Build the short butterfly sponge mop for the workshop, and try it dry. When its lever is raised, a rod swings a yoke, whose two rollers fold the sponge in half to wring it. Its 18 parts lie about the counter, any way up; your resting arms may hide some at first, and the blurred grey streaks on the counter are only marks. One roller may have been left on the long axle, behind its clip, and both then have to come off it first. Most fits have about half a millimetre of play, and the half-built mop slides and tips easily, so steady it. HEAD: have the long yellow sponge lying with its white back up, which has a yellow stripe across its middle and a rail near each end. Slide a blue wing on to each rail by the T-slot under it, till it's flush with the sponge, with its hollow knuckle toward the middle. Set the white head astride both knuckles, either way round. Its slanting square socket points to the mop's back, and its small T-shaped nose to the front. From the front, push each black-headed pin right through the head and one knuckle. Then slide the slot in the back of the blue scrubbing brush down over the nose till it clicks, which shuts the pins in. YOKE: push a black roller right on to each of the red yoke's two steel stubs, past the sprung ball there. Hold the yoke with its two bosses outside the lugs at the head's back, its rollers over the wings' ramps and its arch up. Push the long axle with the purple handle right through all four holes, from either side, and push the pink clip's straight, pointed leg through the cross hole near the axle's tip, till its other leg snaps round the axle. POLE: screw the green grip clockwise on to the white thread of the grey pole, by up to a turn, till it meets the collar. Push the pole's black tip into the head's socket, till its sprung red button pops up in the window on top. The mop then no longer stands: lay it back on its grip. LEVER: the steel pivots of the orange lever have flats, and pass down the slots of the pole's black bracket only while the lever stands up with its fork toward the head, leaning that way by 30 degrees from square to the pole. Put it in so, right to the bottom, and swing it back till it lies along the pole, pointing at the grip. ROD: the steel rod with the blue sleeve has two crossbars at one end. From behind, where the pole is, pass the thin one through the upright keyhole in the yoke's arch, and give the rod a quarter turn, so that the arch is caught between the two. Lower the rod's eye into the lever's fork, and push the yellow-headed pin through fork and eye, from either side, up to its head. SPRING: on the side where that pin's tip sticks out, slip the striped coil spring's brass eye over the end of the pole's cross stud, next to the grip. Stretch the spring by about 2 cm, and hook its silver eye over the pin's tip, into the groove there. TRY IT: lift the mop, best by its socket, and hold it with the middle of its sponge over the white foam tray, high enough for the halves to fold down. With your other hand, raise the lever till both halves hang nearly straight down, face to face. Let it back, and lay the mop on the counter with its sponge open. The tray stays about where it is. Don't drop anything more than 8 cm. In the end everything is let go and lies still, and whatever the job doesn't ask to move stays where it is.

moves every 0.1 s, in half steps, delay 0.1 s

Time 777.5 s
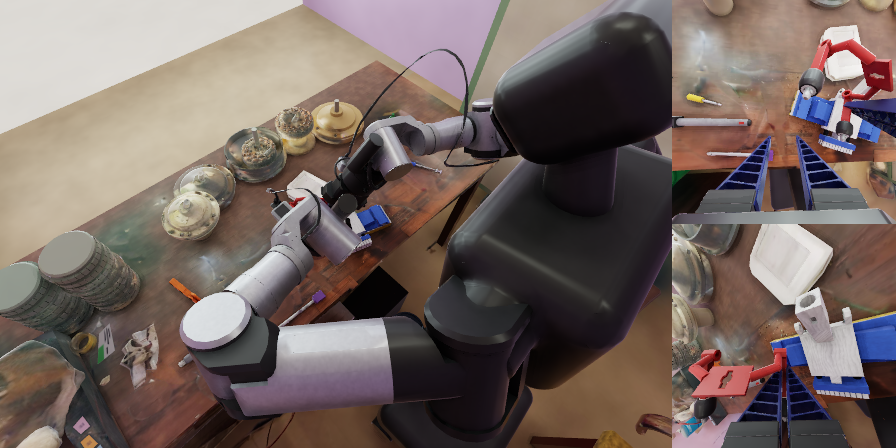C558 R498704381454589506589546508008e592641401 L484697352478590537574490567038e471610271

L497514486485532508500
L495512487485532508500
L497514486485532508500
L498514487486534506500
L500516486486534506500
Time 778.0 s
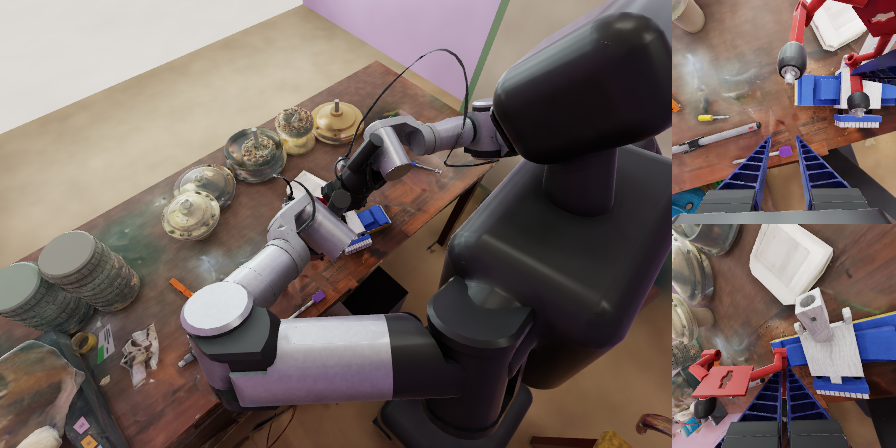C558 R498704381454589506589546508008e592641401 L484700348483593531592504540038e471608274

L500514486486532506500
L504516484486534503500
L501516484486534503500
L501518484486534503500
L502518486489534503500e502510504
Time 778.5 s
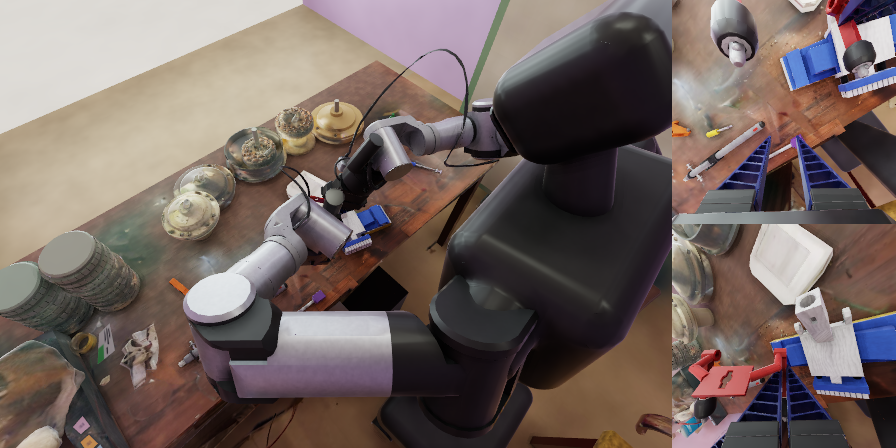C558 R498704381454589506589546508008e592641401 L485704345488596524599511507038e471607276

L502518483489534503500e501512501
L506518481487534502500
L506518481487534499500
L505520483487534499500
L505520483489534500500
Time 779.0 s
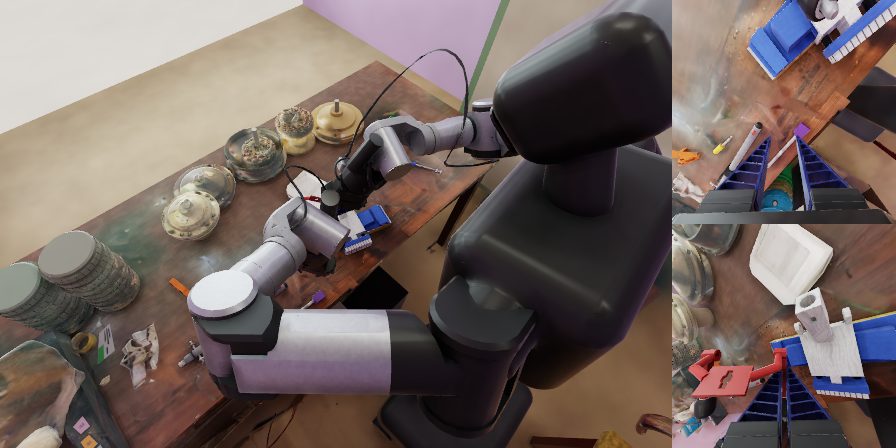C558 R498704381454589506589546508008e592641401 L486709340493598516595511472038e471608277

L508520483489534500500
L508520480490534499500
L509520481491536497500
L509520481491532497500
L508518483491526497500
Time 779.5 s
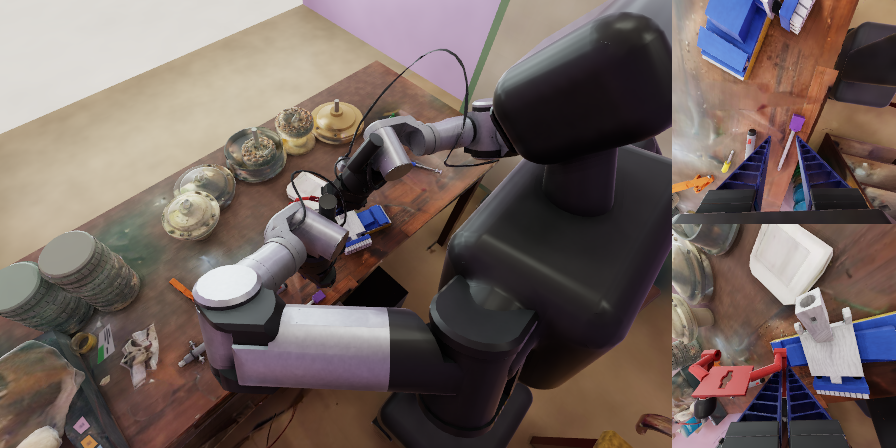C558 R498704381454589506589546508008e592641401 L489713336498600509581507441038e472609279

L507514487493522499500e501516499
L503508494496510499500e501514496
L504508496497508497500
L504510493497514497500
L505512489497516497500
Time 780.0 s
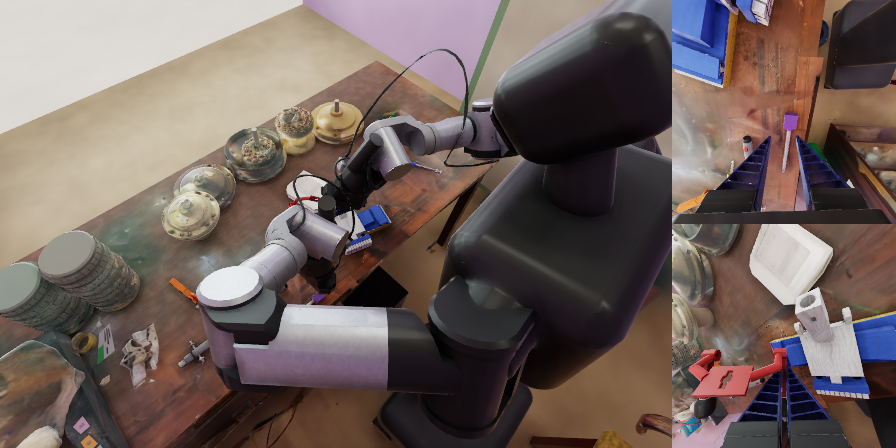C558 R498704381454589506589546508008e592641401 L490716334501600504570502429038e472612280

L507512487496516499500
L504510490496512499500
L503506494
L497502497
hold
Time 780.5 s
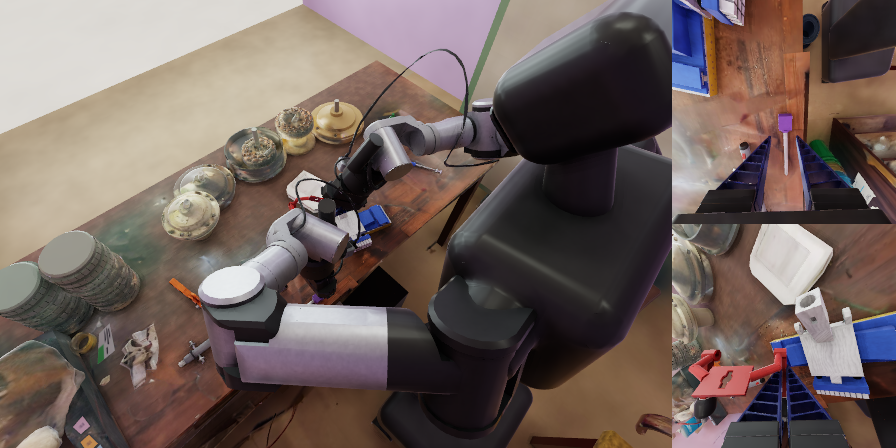C558 R498704381454589506589546508008e592641401 L492718332502600502562500422038e472613280

hold
L500518497
L503532497
L505534494
L501520496
L500518497
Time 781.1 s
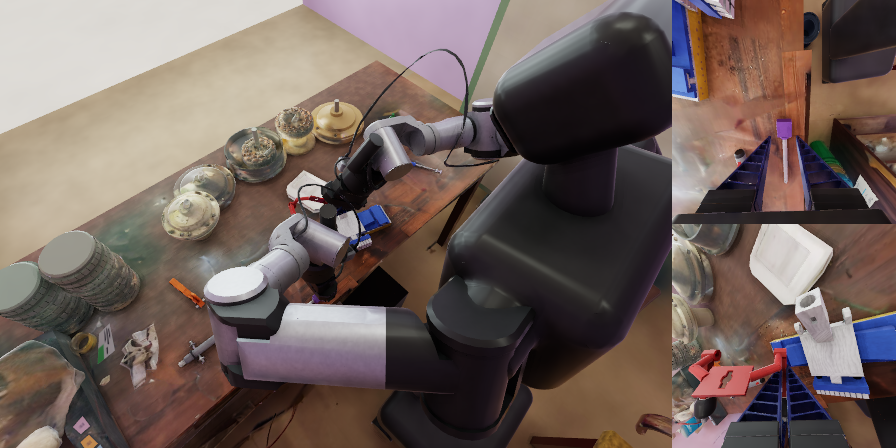C558 R498704381454589506589546508008e592641401 L492723332502600502562500422038e473615281

L499518499
L501518496
L500516497
L501516499
L500514500
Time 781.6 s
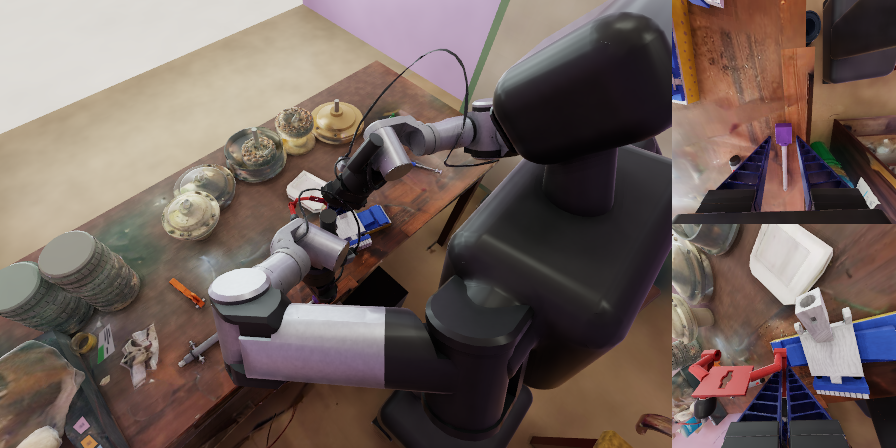C558 R498704381454589506589546508008e592641401 L492726331502600502562500422038e474618282

L500514497
L500510497500498500461
L500504497500498500461
L500502500500500500476
L500502500500500500477
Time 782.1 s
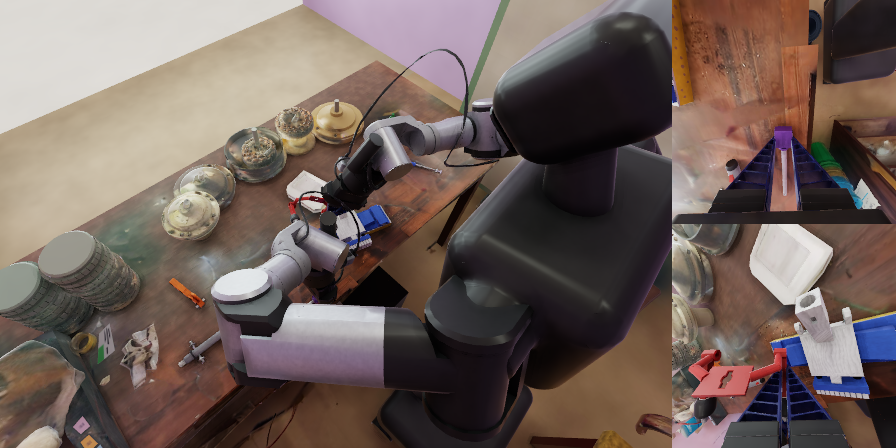C558 R498704381454589506589546508008e592641401 L492728331502600502563500422024e474618281

L500502500500500500477
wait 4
L496476496
L493452493
L474432478
L459426459
L449424449
L450422451
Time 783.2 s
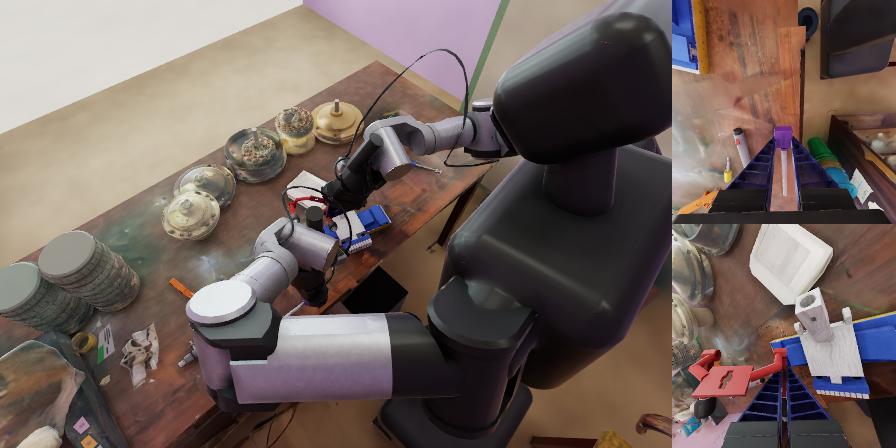C558 R498704381454589506589546508008e592641401 L485714324503600501563499422024e471608272

L447422451
L447424451
L447424451
L445422451e520460429
L467454474e514482459
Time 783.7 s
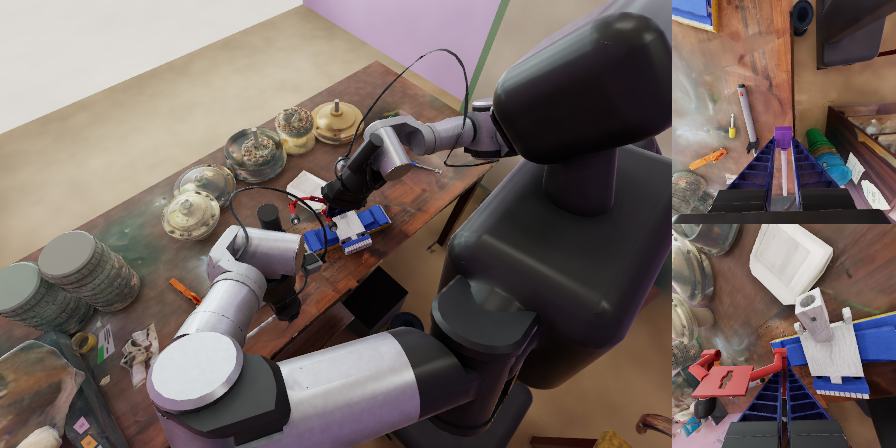C558 R498704381454589506589546508008e592641401 L472694310503600501562499422024e473594254

L491488495
hold
hold
L500500503e500502500
L497500506501496501490e499502501
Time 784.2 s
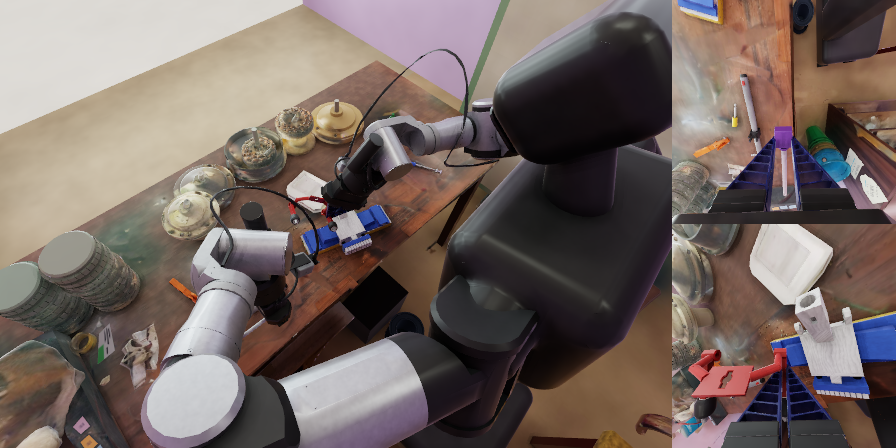C558 R498704381454589506589546508008e592641401 L469691308502600502563500422024e474592250

L493502513503490503490e497504506
L492502520503486503490e497508509
L490500529506484503490e495512511
L488500533507480504490e495514511
L487502537509476503490e495516514
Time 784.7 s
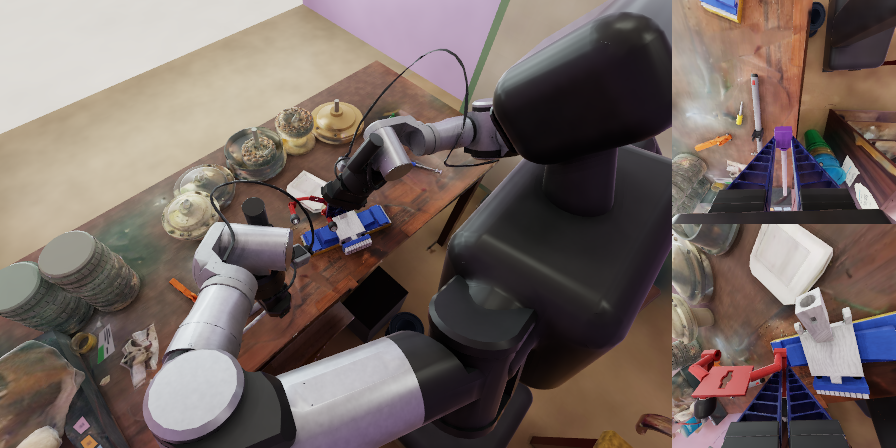C558 R498704381454589506589546508008e592641401 L468691313500600505571504430023e474594252

L487502543509472503490e493518516
L485502549511468502490e494522519
L486500553513466501490e495524517
L485500554514462500490e494528519
L486500558516460498490e495530520
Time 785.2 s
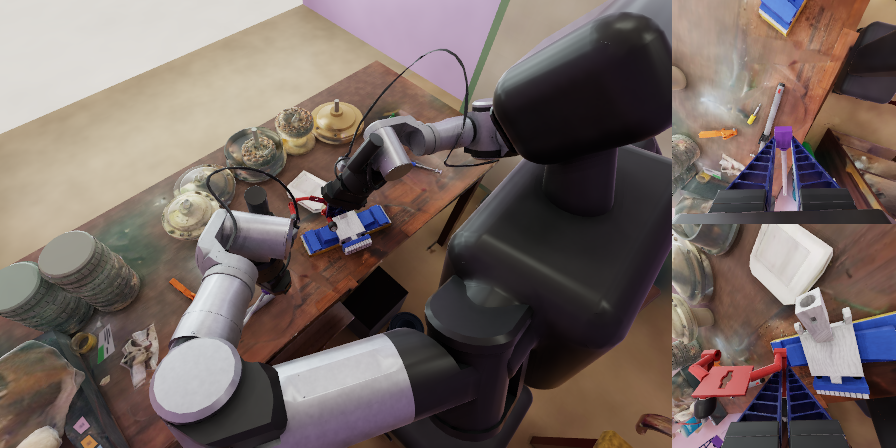C558 R498704381454589506589546508008e592641401 L464691325495599514588511454023e472599256

L485502560517456497490e496532519
L486500561518454495490e498534520
L488500560520450494490e499536518
L488500560520448491490e499538518
L486500558519448488490e502540518
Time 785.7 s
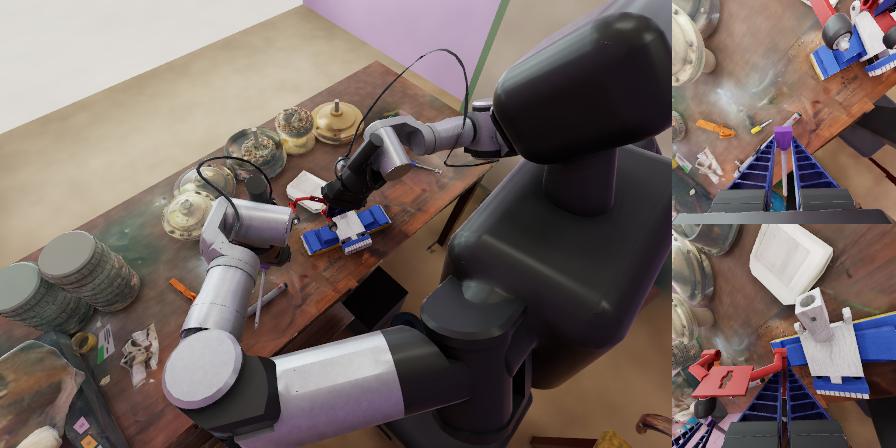C558 R498704381454589506589546508008e592641401 L461691341490596527599510498023e472608261

L483498556521446487490e503542517
L483500550521444484490e506542514
L485502546521442481490e507542512
L480504542519440480490e507542512
L480504536519442477490e510542512
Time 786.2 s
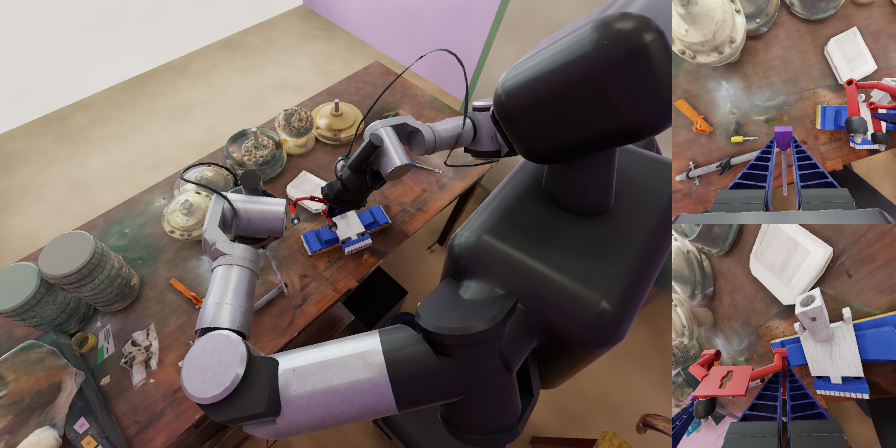C558 R498704381454589506589546508008e592641401 L457691355487591539586491550023e473619265

L478506532519442477490e512542508
L477510525518440475490e514540508
L478512521516442474490e514540508
L476514514515444475490e514538505
L476516508513446477490e516536504
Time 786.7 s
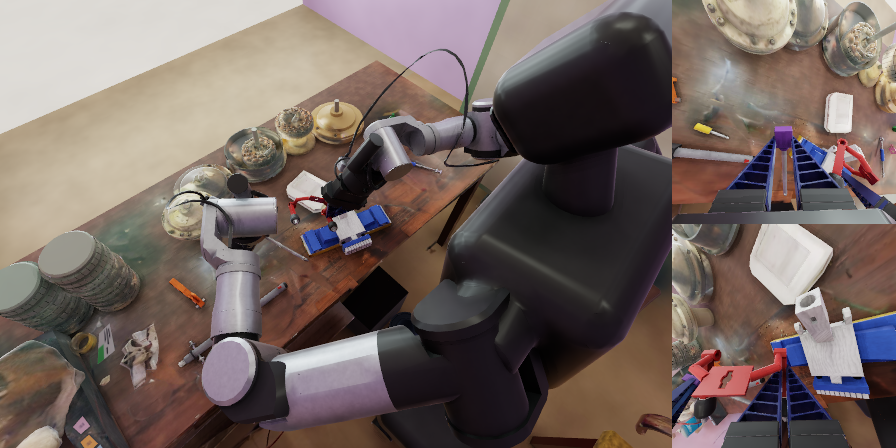C558 R498704381454589506589546508008e592641401 L452693363483587546544465583023e476629268

L477518504513448477490e517534502
L477520501512452476490e517532502
L479520496511456477490e516530501
L479520494509458478490e516526501
L483520492506462481490e514524500
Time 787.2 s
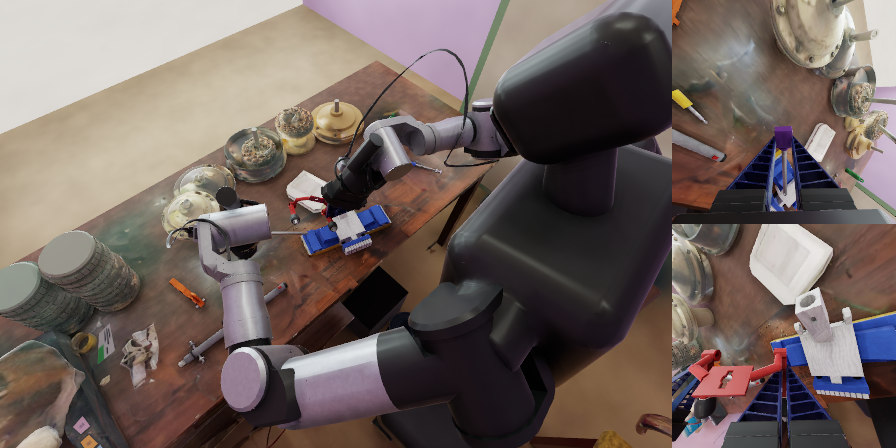C558 R498704381454589506589546508008e592641401 L447698363481586547495451587023e480638268

L486518492507466484490e511520500
L488516492505472486490e510516498
L490516490504478487490e508514500
L493510493503484491490e507510498
L496508496501490496490e504506498
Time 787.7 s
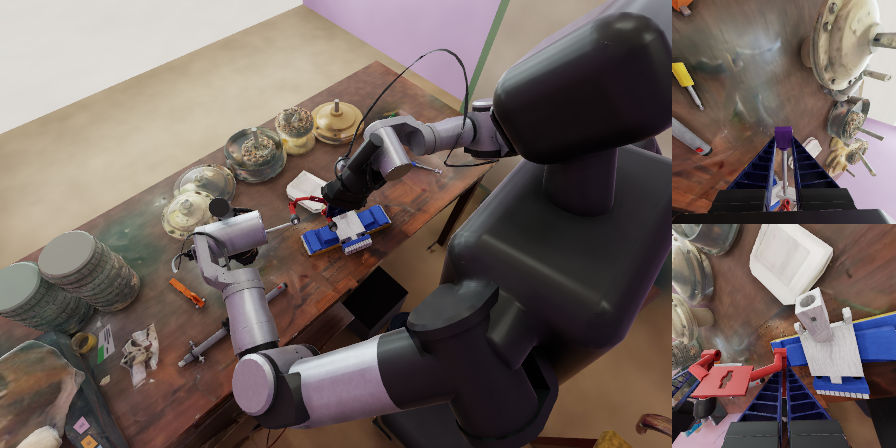C558 R498704381454589506589546508008e592641401 L444702362480586547467449579023e483642269

Le501502499
hold
hold
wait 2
R509492508507498496494 L515520514
R519484515515494490494 L532540530
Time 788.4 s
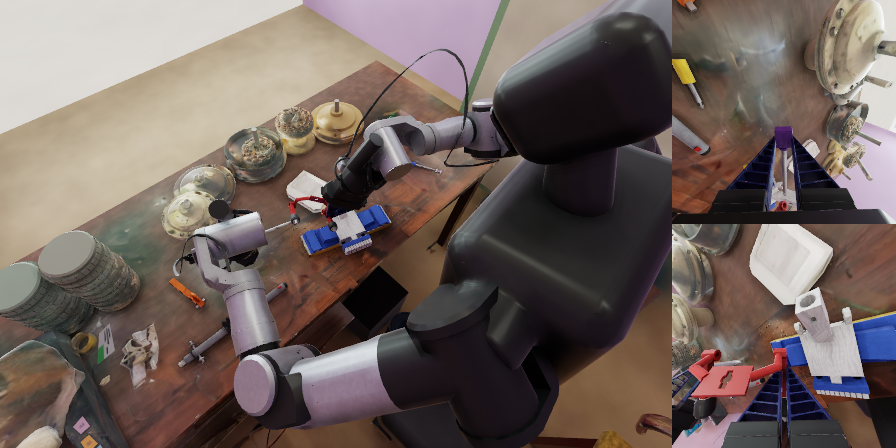C558 R498704381455589507589545509008e592640401 L444703362479586546463449578023e484643269

R520480519519492488494 L545550540
R513486512512494493494 L525530523
R516490515512494493494 L523526525
R526490522517494491494 L529536533
R529488525518492490494 L544548541
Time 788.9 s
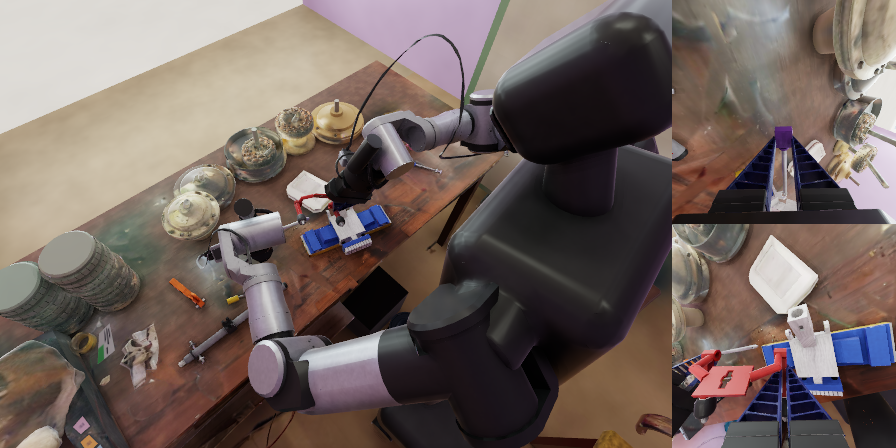C558 R503701384462591516592535519008e589636402 L451712369479586546463449578023e487647275

R518492516512494493494 L525528523
R525500523515494490494 L509508508
R542504534525490482494
R545516537528488482494
R538522530524490484494
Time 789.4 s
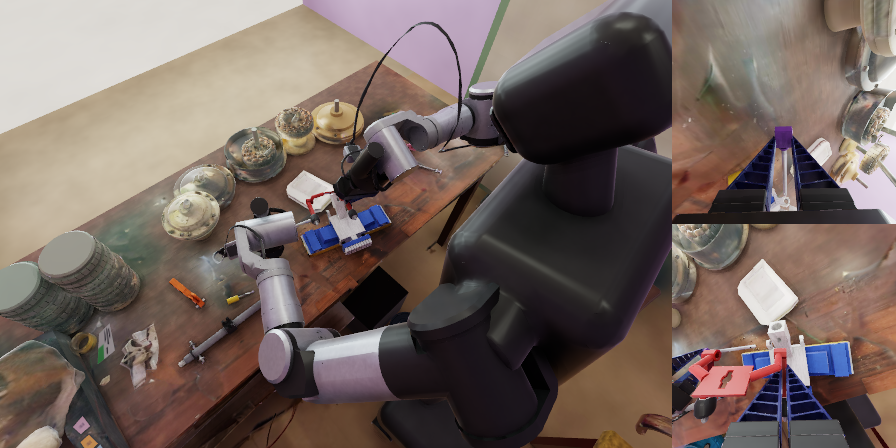C558 R512701391471591530593520531008e588633404 L456718373480586546463450578023e490650278

R530520523517494488494
R518520516512494493494
R513524512511494491494
R513522509510496493494
R509516508507498496494
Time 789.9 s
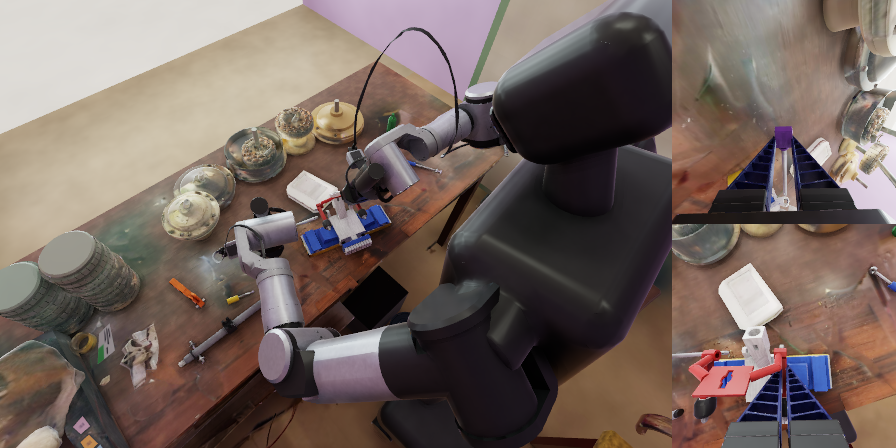C558 R518706396477589540592506539008e587634403 L456717374480586546463450578023e490650279

R507514507506498497494
R506514505506498497494
R507514504504498496494e492490500
R507512504504498496494e490488502
R505508510506498497494
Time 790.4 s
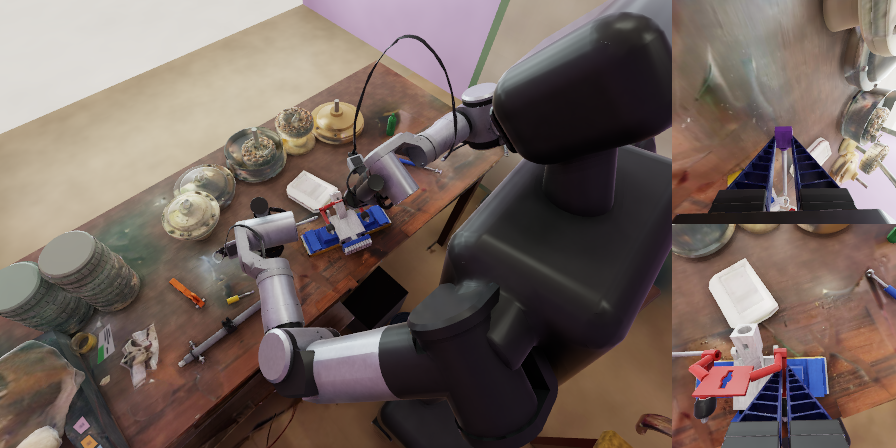C558 R520710397479588543591501541008e586634402 L456717374480586546463450578023e490650279

R504506507
hold
hold
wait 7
R500506500499500504494
R501510501496500510494
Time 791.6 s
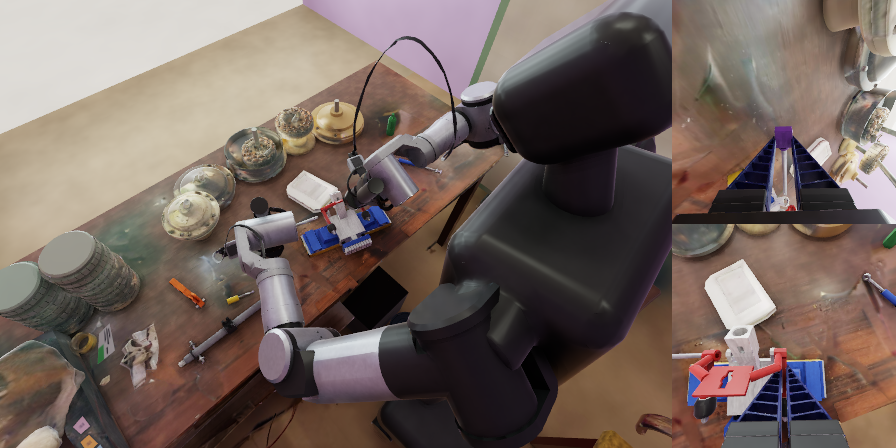C558 R520711398479587545591501541008e586633403 L456717374480586546463450578024e490650279

R506510503497502506494
R504510501499502504494
R501512499497500506494
R504512498
R501508501
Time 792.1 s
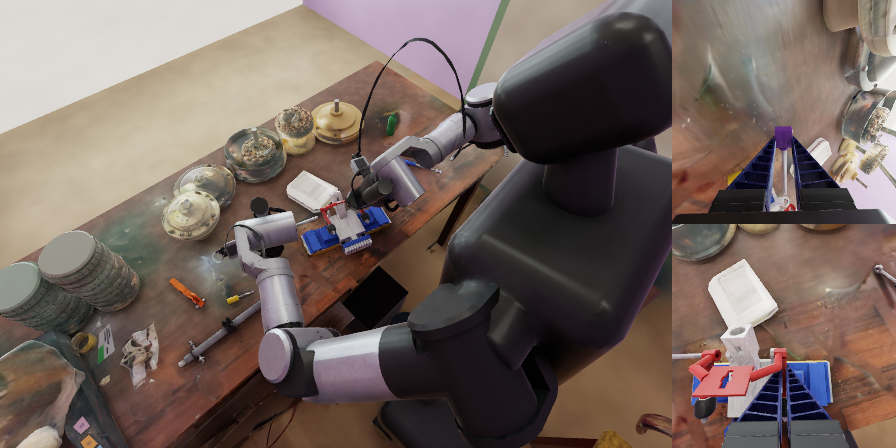C558 R520713398474586543591507541008e590635404 L456717374480586546463450578024e490650279

R497506500
R497504497
R499506499503500491494
R500508500507500484494
R499508501505500491494
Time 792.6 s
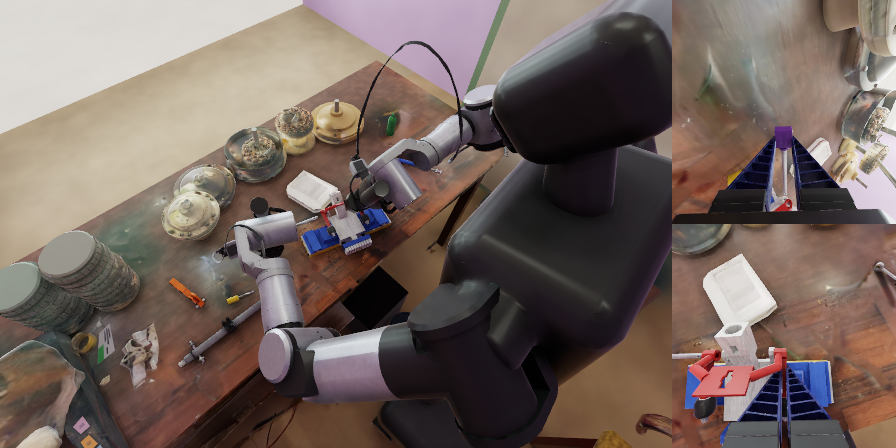C558 R520715397477587544591503541008e588635402 L456717374480586546463450578024e490650279

R500512503
R500510503
R501506501
hold
hold
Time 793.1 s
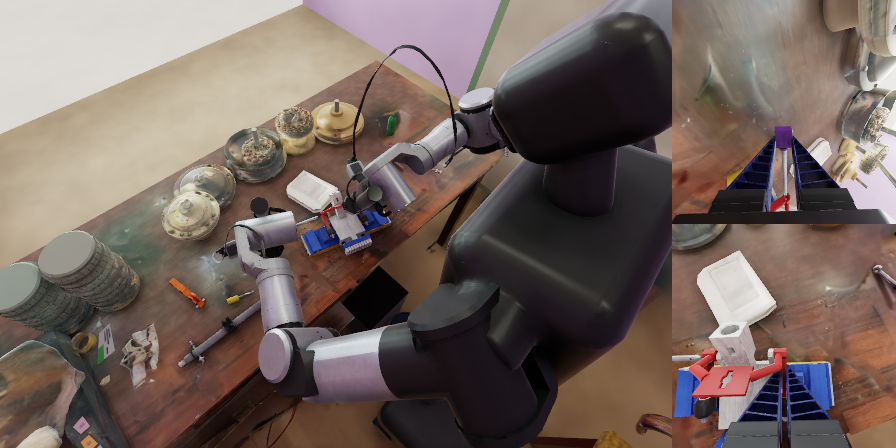C558 R520717398479587545591500541008e586636401 L456717374480586546463450578024e490650279

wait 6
R501502499499498499494
R501502499497496500494
hold
hold
hold
hold
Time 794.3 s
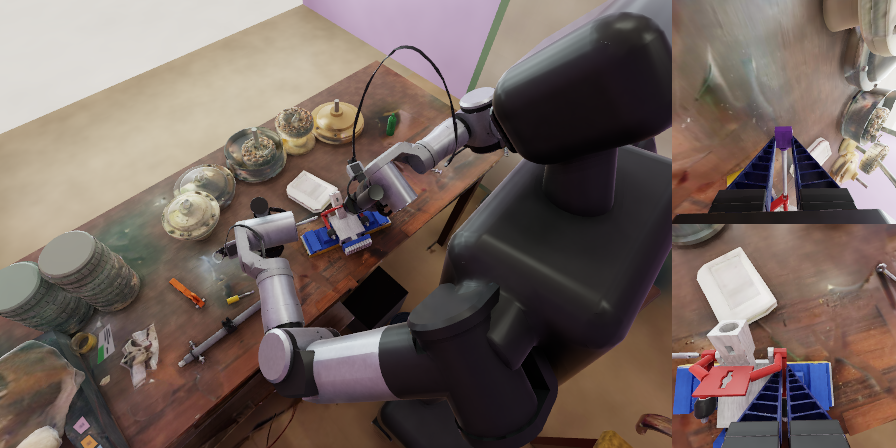C558 R520717398479587544591501542008e586636401 L456717374480586546463450578024e490650279

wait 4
L506500500
L510498501499500501490
L514500502
L514500502
L511502502
L511502502
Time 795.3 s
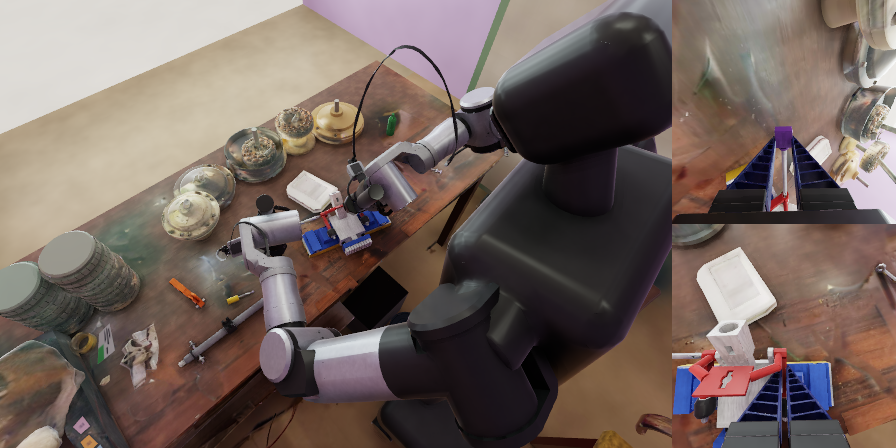C558 R520717398479587544591501542008e586636401 L457717374479586546464449578024e490650279

L513502504
L514502505
L513502504
L514502505
L516500504
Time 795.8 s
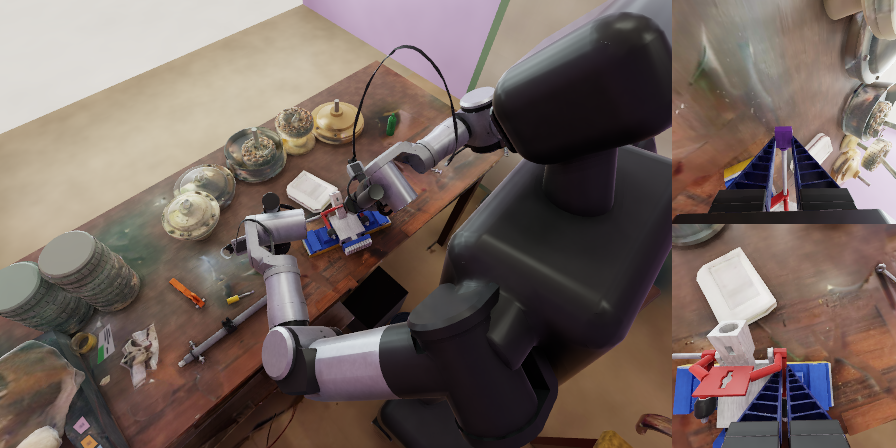C558 R520717398479587544591501542008e586636401 L460717376479586546464450578024e491651280

L517500505
L517502505
L514502505
L513502504
L514500505
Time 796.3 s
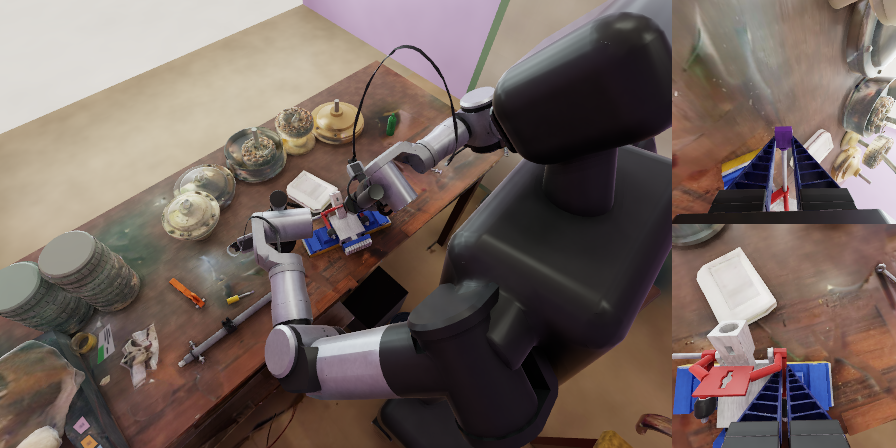C558 R520717398479587544591501542008e586636401 L463717377479586546464450578024e492652280

L517500505
L517502505
L514502505
L517502505
L516500504
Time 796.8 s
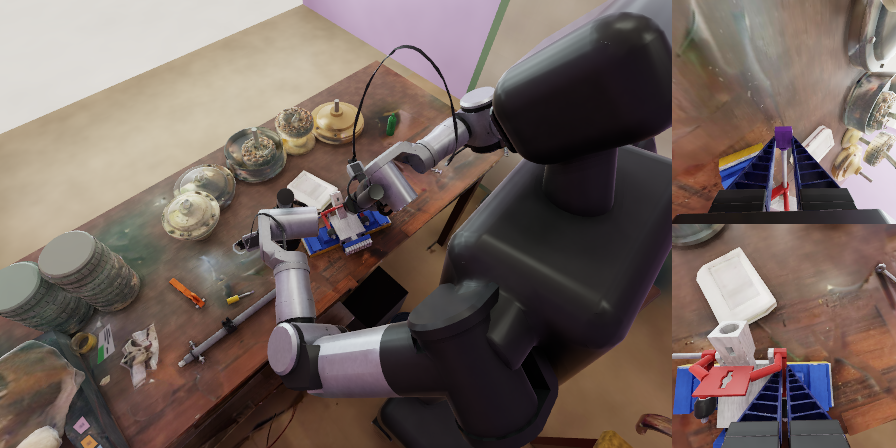C558 R520717398479587544591501542008e586636401 L466717378479586546464450578024e493652281

L517500505
L517502505
L516502507
L514502505
L514500505
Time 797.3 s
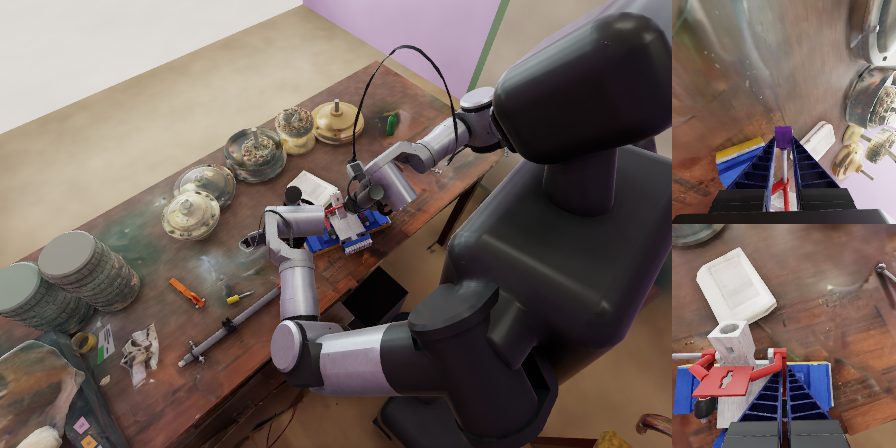C558 R520717398479587544591501542008e586636401 L469717380479586546464450578024e494653282

L517500505
L517500505
L514500505
L514500505
L514500505
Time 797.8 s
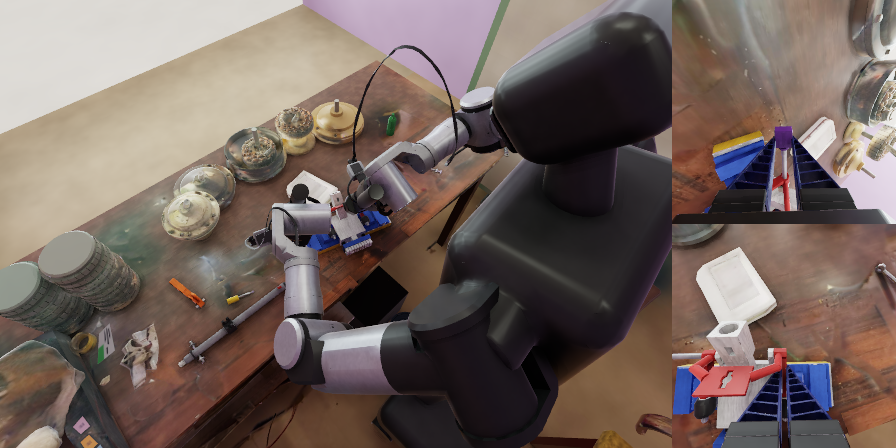C558 R520717398479587544591501542008e586636401 L473717381479586546464450578024e495654283

L516500507
L516500507
L514500505
L514500505
L514500505
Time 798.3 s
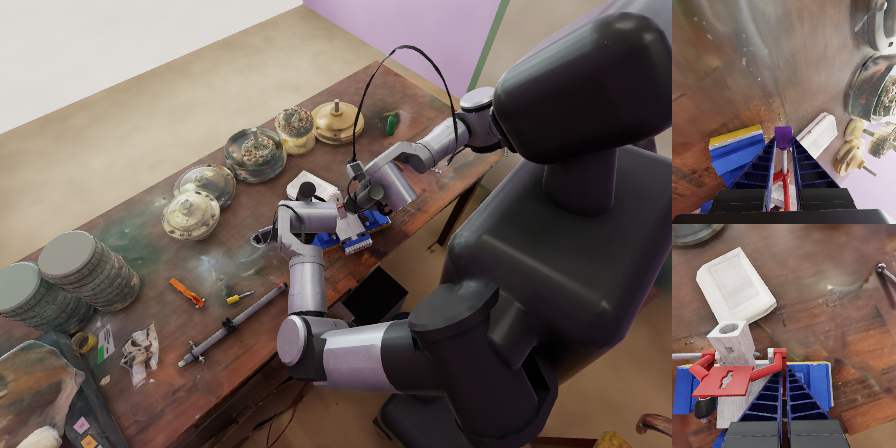C558 R520717398479587544591501542008e586636401 L476717383479586546464450578024e496655284

L516500507
L516500507
L514500505
L513500504
L514500505
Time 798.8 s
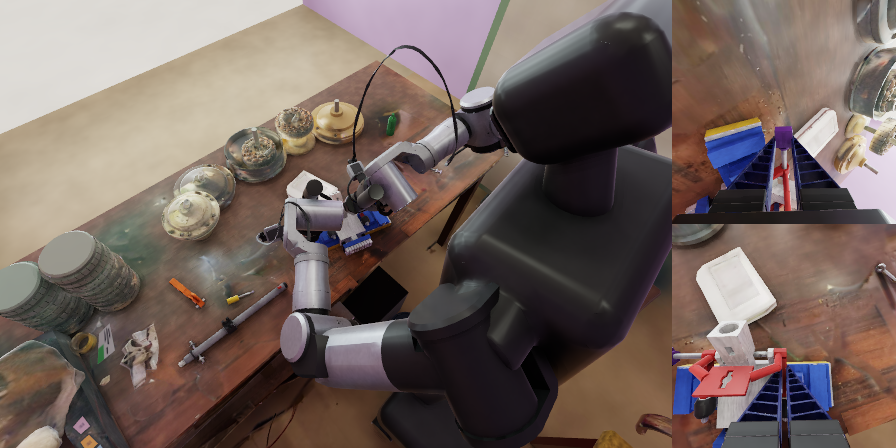C558 R520717398479587544591501542008e586636401 L479717384479586546464450578024e498655286

L517500505
L517500505
L514500505
L514500505
L514500505
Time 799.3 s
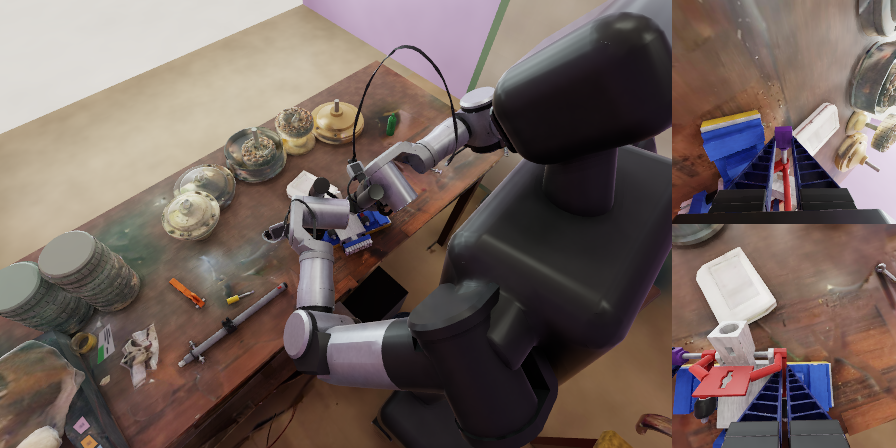C558 R520717398479587544591501542008e586636401 L482717386479586546464450578024e499656287

L516500507
L516500507
L514500505
L514500505
L509500503
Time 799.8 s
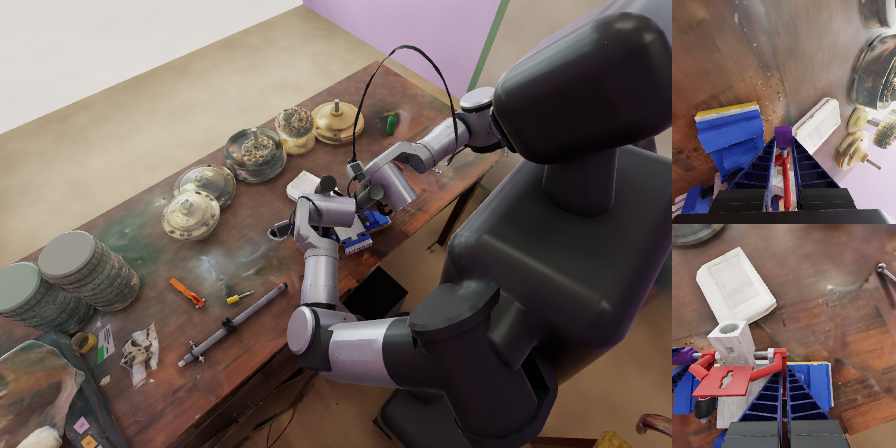C558 R520717398479587544591501542008e586636401 L485717387479586546464450578024e500656288

L506500500
hold
hold
Le477482501
Le455462501
Le456458506
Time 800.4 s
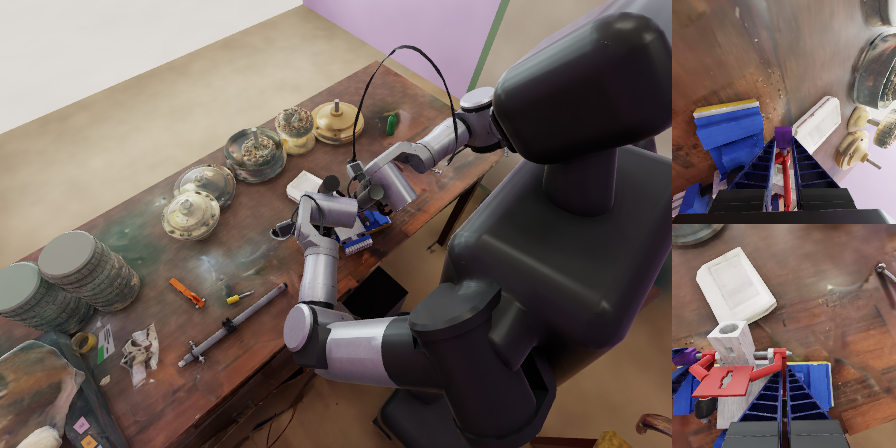C558 R520717398479587544591501542008e586636401 L486717387479586546463450578024e498655288

hold
hold
hold
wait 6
L501500501486500495490
L501500501473500488490
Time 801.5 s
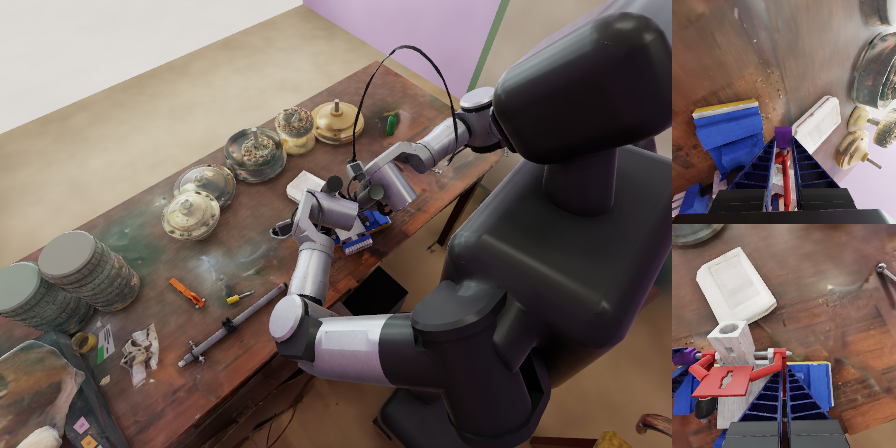C558 R520717398479587544591501542008e586636401 L486717387480588544463452579024e493649290

L502498504470498488490
L502500504470498488490
L503500506477498489490
L502500504483498492490
L502500504490498496490
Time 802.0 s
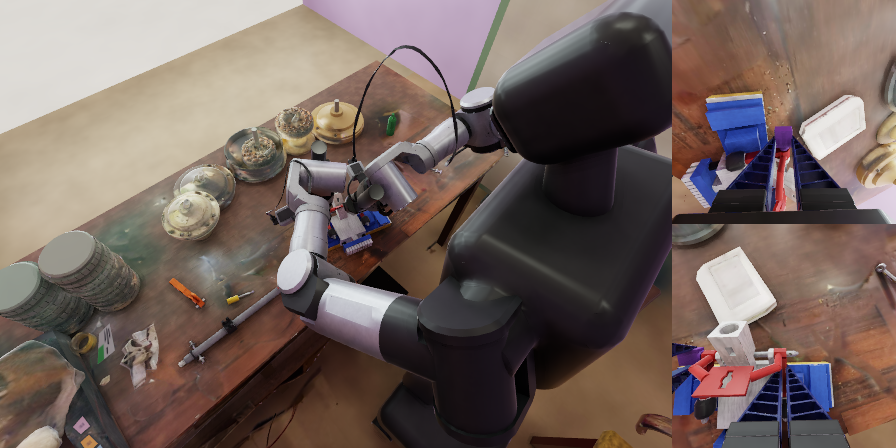C558 R520717398479587544591501542008e587636401 L488717388490597522460476588023e496641306

L504498504
hold
hold
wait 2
R500502500500500500514
R500502500500500500508
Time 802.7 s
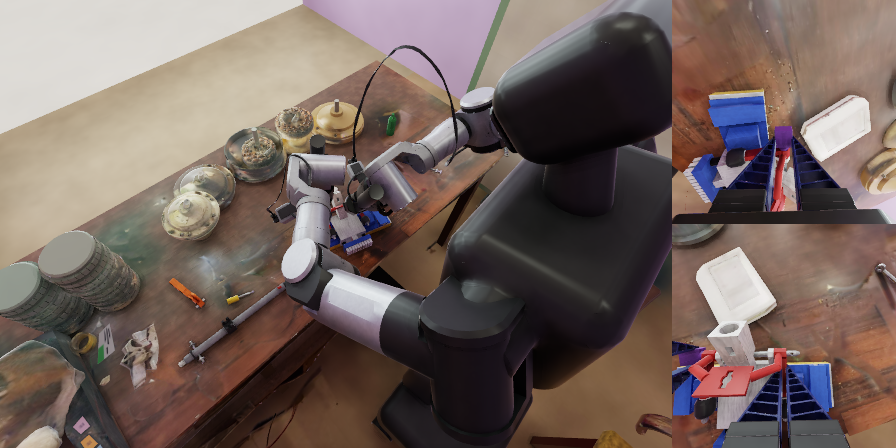C558 R520717398479587544591501542009e587636401 L489717388491598518459479589023e497639310

R500500500500498500505
hold
hold
hold
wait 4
R508474486 L497500500497500497490
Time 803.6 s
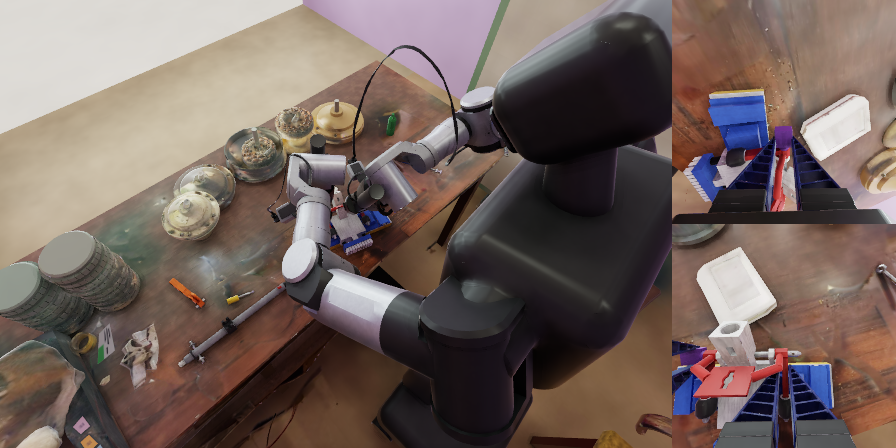C558 R520717398478587544590501543015e587636402 L489717388491598519459479589023e498639310

R513448474 L499500499494500497490
R506458481 L497502500
R524470509507498504500 L499502499493500499490
R549472532511498505500 L497502497491500497490
R546480527510498504500 L496502496494500497490
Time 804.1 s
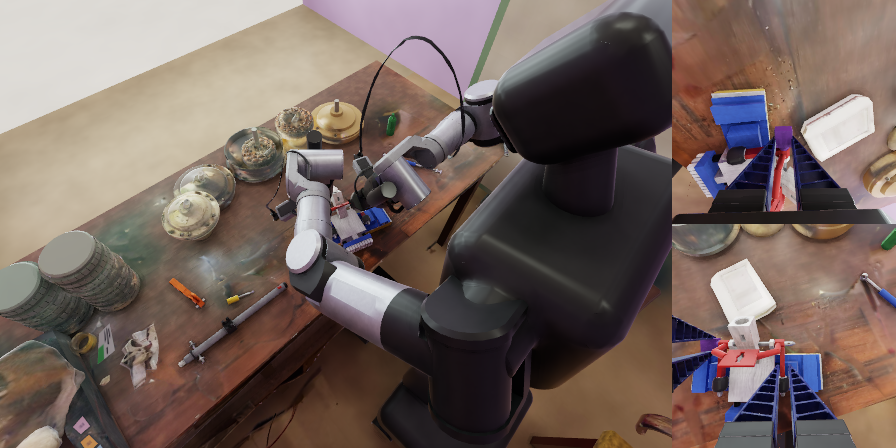C558 R524708396476585546590501544015e590633405 L490717389493599515458484589023e499637314

R546490530509496505500 L496502496496500499490
R552496541510496507500 L497502497493500499490
R560500548510498504500e560478526 L498502496493500499490e506478520
R536502526506498503500e532482516 L497502494e499482510
R535504530507498501500 L490502493
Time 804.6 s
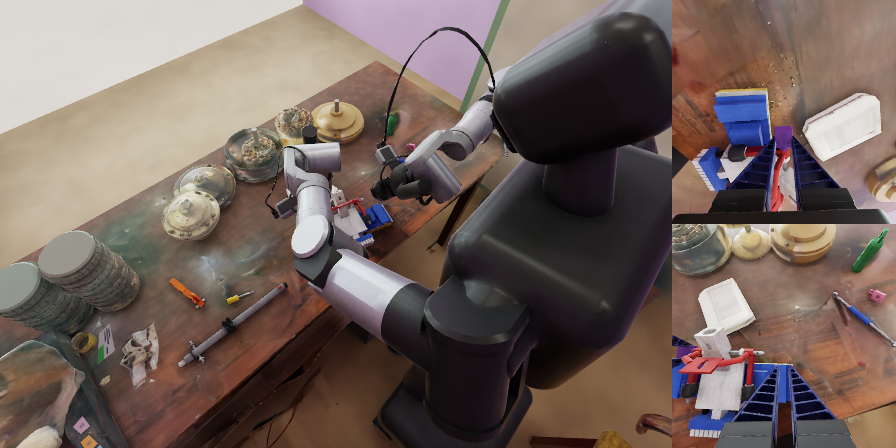C558 R537706406470580553588502547015e603629411 L490717389496599511458489590023e501634318

R542502542510496504500 L491502495
R555506552510498504500 L494502495
R536506529 L496502496
R536508531504498501505 L496502496
R541508544507496504505 L496502496
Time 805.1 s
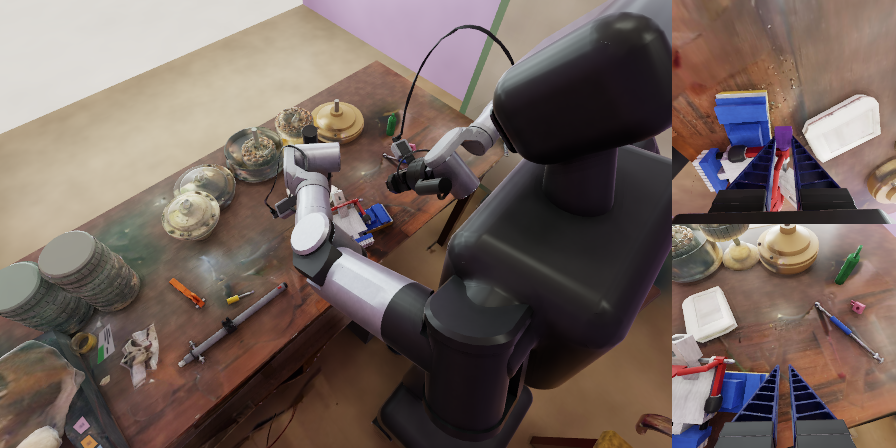C558 R546707415466575557587502550016e615625414 L490717389496599510458489590023e501633318

R557514556509498503500e572490499 L494502495
R534508531e548500496 L494502495
R536510534506502503500 L496502496
R538510547509498505500 L497502497
R556518558509498503500 L497502497
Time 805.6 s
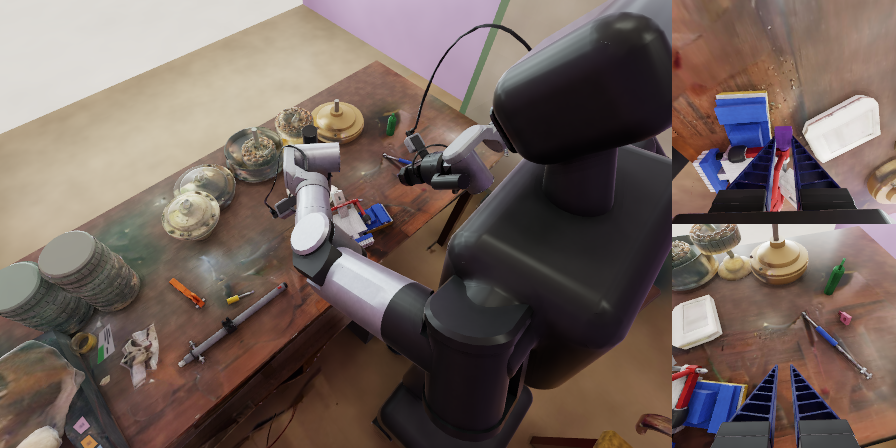C558 R555708426461569560585503553020e628622414 L490717389495599510458489590023e501633318

R535510536 L497502497e494490503
R534512537507500501500 L497502497e494488503
R536514550509498505500 L491502495
R554520562509500503500 L494502495
R534512540506500500500 L496502496
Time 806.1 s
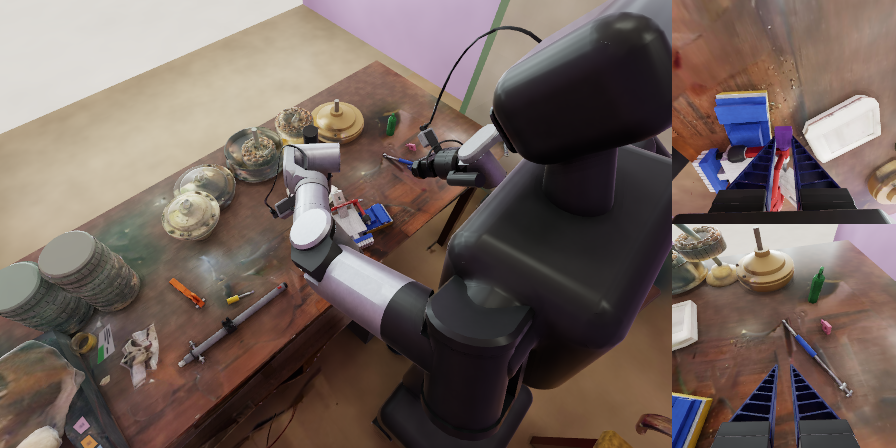C558 R564712437456564563583503555020e637619413 L490717389495599510458489590023e500631318

R531514540507500501500 L497502497
R531516551509498505500 L497502497
R546520562510500501500 L497502497
R531512543507500501500e521508489 L498502496
R522512535506500503500e518512490 L498502496
